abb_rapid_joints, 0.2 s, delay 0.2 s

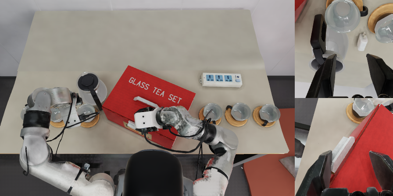R joints -68 -37 41 -27 30 55 46, 244 63 156, 9 74 -67, 92 19 33, 47. L joints -114 87 -105 27 23 -69 -50, 294 298 166, 32 11 -94, -33 94 0, 40. Camera -6 5 876, 43 4 -90, 6 -100 -1
T_ROB_R: MoveAbsJ [-68.4,-37.5,41.4,-27.4,30.0,54.8,46.4], vmax, fine, tool0;
T_ROB_R: g_MoveTo 47.4;
T_ROB_L: MoveAbsJ [-114.5,87.4,-105.1,26.6,23.1,-69.1,-49.6], vmax, fine, tool0;
T_ROB_L: g_MoveTo 39.6;

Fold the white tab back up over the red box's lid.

T_ROB_R: MoveAbsJ [-61.8,-36.6,31.1,-27.9,37.0,67.1,37.5], vmax, fine, tool0;
T_ROB_R: g_MoveTo 33.9;
T_ROB_L: g_MoveTo 40.4;
